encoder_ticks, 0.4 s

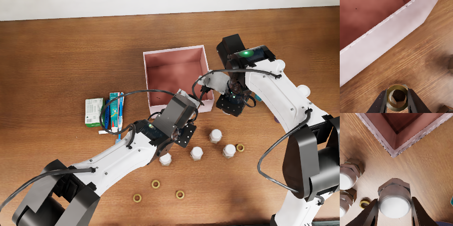R joints 15 110 87 -66 1 -42, 350 -151 98, -2 -1 -100, 85 -53 -1, 31. L joints -42 97 56 -16 -5 -7, 314 -13 76, 45 -29 -84, -55 -84 0, 19. Camera 18 17 894, 37 0 -93, -4 -100 -2
2222,3302,3035,1294,2056,1572,31,1567,3156,2681,1868,1987,1972,19

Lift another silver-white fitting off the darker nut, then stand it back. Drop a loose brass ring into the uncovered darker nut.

2219,3290,3035,1289,2058,1574,19,1564,3173,2649,1895,2002,1989,8
